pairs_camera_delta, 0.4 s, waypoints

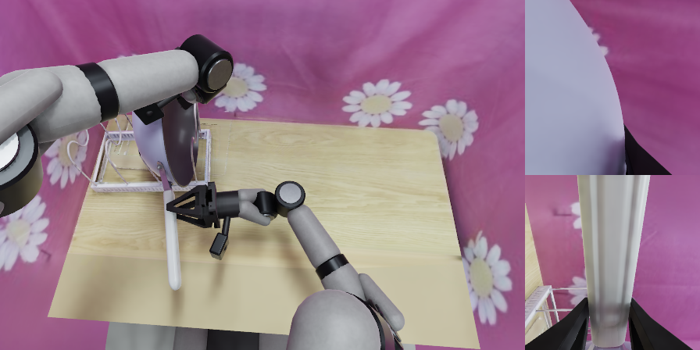R -183 72 645, -99 9 -8, 3 -49 -87, 31. L -206 -218 646, -65 -44 62, -33 -57 -75, 9. Camera 820, 0 -45 -90

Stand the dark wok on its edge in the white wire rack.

R: position x=+2 y=+6 z=+10 rotation rx=-0.2 ry=+0.5 rz=-0.4 grip=-31 | L: position x=+0 y=+8 z=+14 rotation rx=-0.8 ry=-0.1 rz=+0.1 grip=-9
